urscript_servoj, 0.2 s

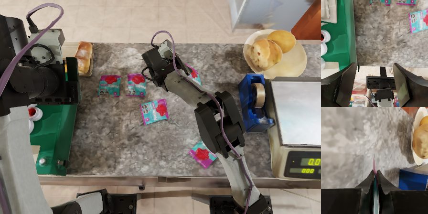R joints 33 141 110 -30 55 -5, 511 -67 62, 68 -53 -50, 4 -66 75, 4. L joints 12 84 111 -86 4 10, 275 282 330, 51 2 -86, 1 -100 -2, 63. Camera 60 40 800, 36 1 -93, 1 -100 -1
servoj([0.5730, 2.4574, 1.9227, -0.5290, 0.9564, -0.0819]) # right
rq_move(244) # right
servoj([0.2102, 1.4710, 1.9357, -1.5048, 0.0780, 0.1806]) # left
rq_move(70) # left

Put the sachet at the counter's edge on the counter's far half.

servoj([0.5736, 2.5041, 1.9212, -0.5420, 1.0265, -0.0741]) # right
rq_move(255) # right
rq_move(67) # left
